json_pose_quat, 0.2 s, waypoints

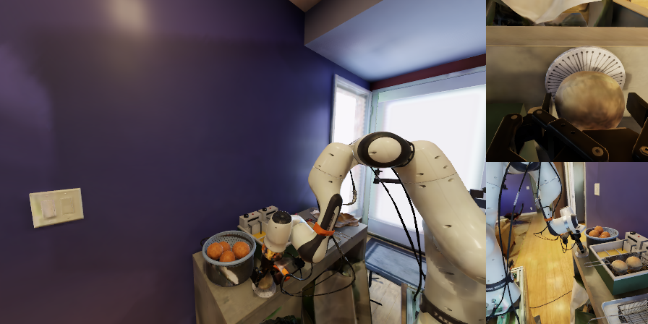R 521 210 36, 27 -5 -96, 19 98 1, 88. Camera 135 714 637, 70 -70 -12, -71 -71 -1
{"arm": {"position": [0.521, 0.210, 0.036], "rotation": [0.140, 0.095, 0.986, -0.010], "gripper": 0.088}}

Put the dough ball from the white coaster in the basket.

{"arm": {"position": [0.523, 0.210, 0.034], "rotation": [0.140, 0.096, 0.985, -0.013]}}
